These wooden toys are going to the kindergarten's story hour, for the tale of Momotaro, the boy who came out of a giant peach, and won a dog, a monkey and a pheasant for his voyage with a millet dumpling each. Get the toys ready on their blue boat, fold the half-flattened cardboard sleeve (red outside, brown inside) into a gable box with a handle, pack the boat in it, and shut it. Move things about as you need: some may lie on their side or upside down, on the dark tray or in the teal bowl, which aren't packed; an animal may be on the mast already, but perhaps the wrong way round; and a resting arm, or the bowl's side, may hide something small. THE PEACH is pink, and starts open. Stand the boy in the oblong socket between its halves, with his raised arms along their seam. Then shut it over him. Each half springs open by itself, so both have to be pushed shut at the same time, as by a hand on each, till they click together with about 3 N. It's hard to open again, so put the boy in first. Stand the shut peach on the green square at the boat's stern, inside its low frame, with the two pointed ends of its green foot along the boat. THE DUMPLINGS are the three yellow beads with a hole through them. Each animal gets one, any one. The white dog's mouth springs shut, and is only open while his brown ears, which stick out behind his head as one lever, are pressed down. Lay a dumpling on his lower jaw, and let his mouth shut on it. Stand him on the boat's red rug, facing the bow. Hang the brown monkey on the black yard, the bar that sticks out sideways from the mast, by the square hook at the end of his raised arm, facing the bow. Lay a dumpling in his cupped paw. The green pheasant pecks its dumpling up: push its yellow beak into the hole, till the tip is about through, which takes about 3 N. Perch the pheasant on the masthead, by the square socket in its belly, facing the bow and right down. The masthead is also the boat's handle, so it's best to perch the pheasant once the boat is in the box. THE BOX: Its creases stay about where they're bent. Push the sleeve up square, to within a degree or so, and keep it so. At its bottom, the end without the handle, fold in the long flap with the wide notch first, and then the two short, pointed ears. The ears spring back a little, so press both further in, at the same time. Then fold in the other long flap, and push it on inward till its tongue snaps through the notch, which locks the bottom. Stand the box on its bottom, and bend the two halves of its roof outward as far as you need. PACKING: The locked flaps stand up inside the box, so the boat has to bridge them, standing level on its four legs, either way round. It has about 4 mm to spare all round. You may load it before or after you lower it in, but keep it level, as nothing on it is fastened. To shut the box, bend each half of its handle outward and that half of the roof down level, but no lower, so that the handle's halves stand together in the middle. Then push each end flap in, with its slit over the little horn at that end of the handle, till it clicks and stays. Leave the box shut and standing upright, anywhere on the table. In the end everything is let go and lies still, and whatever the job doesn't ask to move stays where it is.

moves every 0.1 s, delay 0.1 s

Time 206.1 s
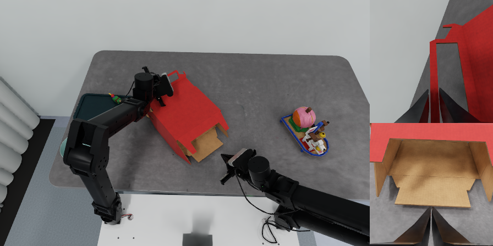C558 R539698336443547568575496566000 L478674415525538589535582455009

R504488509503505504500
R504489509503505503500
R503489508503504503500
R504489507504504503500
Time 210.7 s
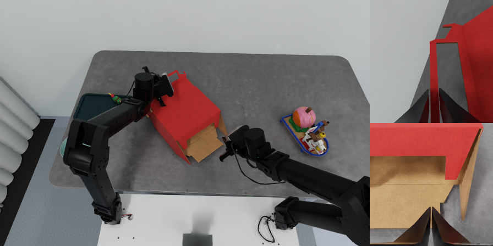C558 R543699354451559564578498562000 L478674415525538589535582455009

R512492506504504501500
R512492506504504501500
R509492507504503501500
R506492507504503501500
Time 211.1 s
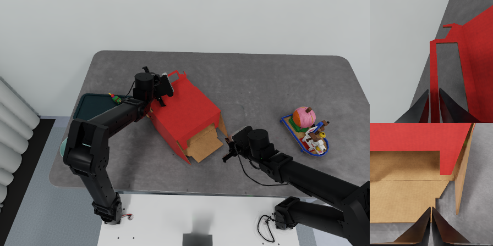C558 R545700353451559564579498562000 L478674415526538589535582455009

R505491507504503502500
R505491508504504502500
R504490508504504501500
R504489509505504501500
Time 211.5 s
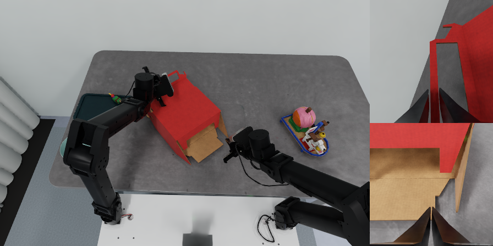C558 R545700353451560563578498562000 L478674415526538589535582455009

R505489509504504501500
R505490509504504501500
R505490508504504501500
R505491508504504501500
R505491508504504501500
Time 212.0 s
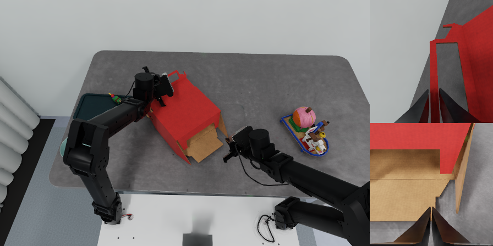C558 R545700353451560563578498562000 L478674415526538589535582455009

R505490508505504501500
R505490508505504501500
R505490509505504501500
R505489509505504502500
R504490509505504502500
R513496519505504501500
R522501530505504501500
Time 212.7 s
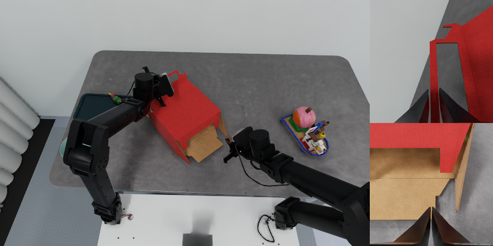C558 R547701354451560564579498562000 L478674415526538589535582455009

R527504535506503501500
R518498527506502501500
R510499528507501501500
R507505534507501501500
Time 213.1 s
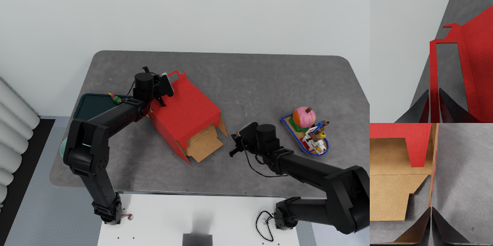C558 R553706362451560563579499562000 L478674415526538589535582455009

R508503529506503501500
R492495516507503501500
R478493507506502501500
R473493504505503501500
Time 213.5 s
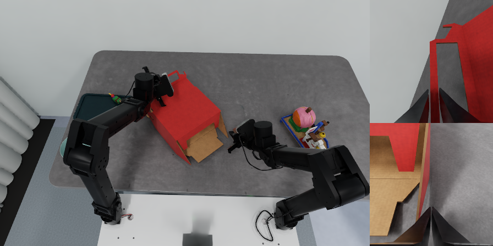C558 R548710366449559563577498564000 L478674415526538589535582455009

R475491504504505501500
R476489510504506501500
R477488515504506502500
R483487513504505502500
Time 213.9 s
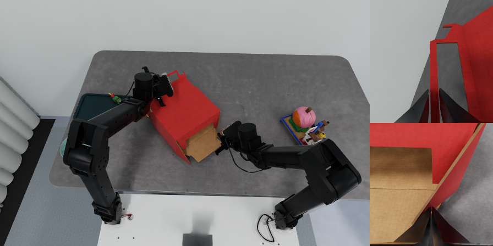C558 R537711367451560563577496564000 L478674415525538589535582455009

R489486510504505502500
R498484494504504502500
R504482480504504502500
R508484481504504502500
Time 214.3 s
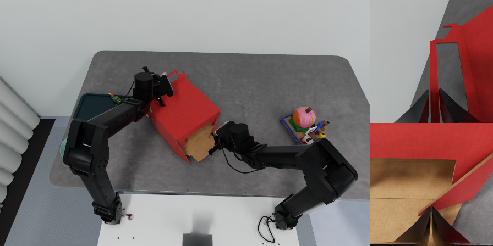C558 R533708361450559563576496564000 L478674415525538589535582455009

R501486483503505502500
R492486481503506501500
R487484478503506502500
R494487488503507502500
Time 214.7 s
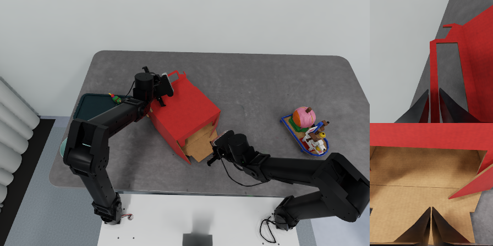C558 R529705350449559563576496565000 L478674415525538589535582455009

R494487488503507502500
R490485483503506502500
R487484478503506502500
R493486489502507502500
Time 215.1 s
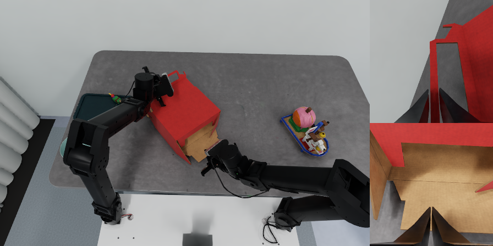C558 R523703340449559563575495565000 L478674415525538589535582455009

R491489491502507503500
R484491487503507503500
R479492483503506503500
R489491494503507504500
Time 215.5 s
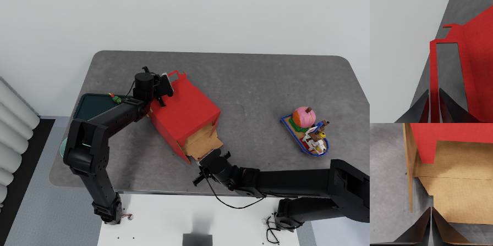C558 R515703332450560563575494565000 L478674415525538589535582455009

R486498503503507504500
R477505506503507504500
R471506505503506505500
R484501521503506506500
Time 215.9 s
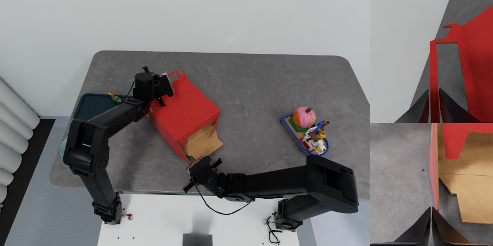C558 R507709329451561563576494565000 L478674415525538589535582455009

R498499536503506505500
R509494541504505505500
R514490537504503504500
R513488538504503504500
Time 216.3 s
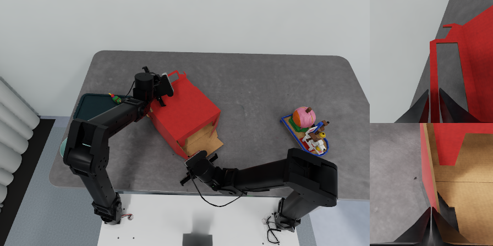C558 R509711339452560564578495563000 L478674415525538589535582455009

R509487540504504504500
R502486539504504503500
R498487536504504503500
R510485515504503503514
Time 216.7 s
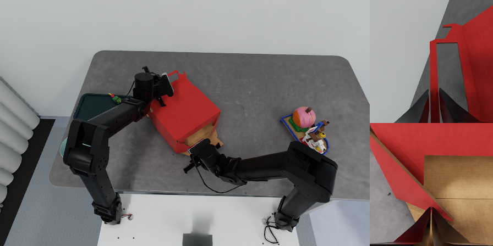C558 R510711350451560564578496563000 L478674415525538589535582455009

R524483496504503502509
R532485499503504502532
R534490508502505501526
R531495514501505500540
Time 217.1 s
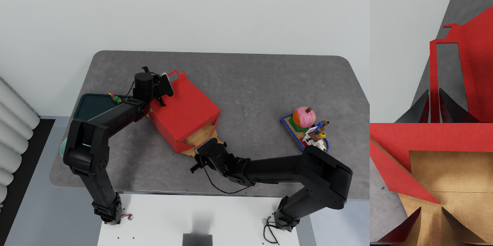C558 R520709348452560564578496563033 L478674415525538589535582455009

R525495515501503500530
R519495518501503501540
R515495521502503501529
R504494524503503501516
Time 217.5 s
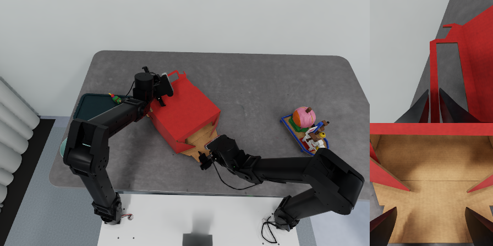C558 R527710351453563562578497562085 L478674415525538589535582455009

R494493526503503501500
R489491527504503502500
R490490528504504502500
R490490528504504502500
